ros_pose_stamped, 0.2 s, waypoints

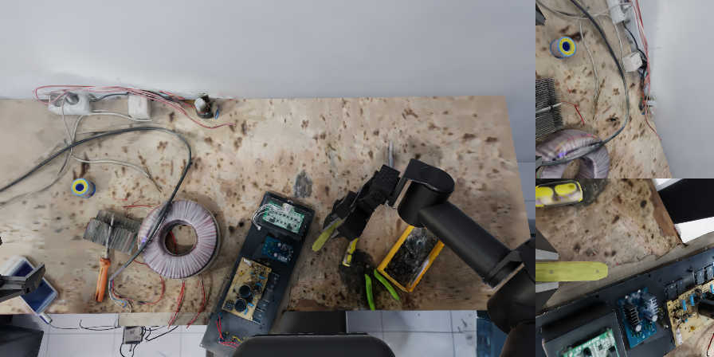R 315 -132 54, -37 42 -83, 65 76 10, 21. L 255 535 256, 70 -41 -58, -50 -86 0, 107. Camera 212 39 1026, 24 0 -97, 0 -100 0
right_pose: {position: {x: 0.3152, y: -0.1318, z: 0.0543}, orientation: {x: -0.317, y: -0.902, z: -0.145, w: 0.254}}
right_gripper: {position: 0.0212}
left_pose: {position: {x: 0.2554, y: 0.5349, z: 0.2561}, orientation: {x: 0.859, y: -0.232, z: 0.441, w: 0.118}}
left_gripper: {position: 0.1066}

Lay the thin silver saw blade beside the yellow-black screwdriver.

right_pose: {position: {x: 0.2812, y: -0.1297, z: 0.0383}, orientation: {x: -0.181, y: -0.944, z: -0.083, w: 0.265}}
right_gripper: {position: 0.0034}
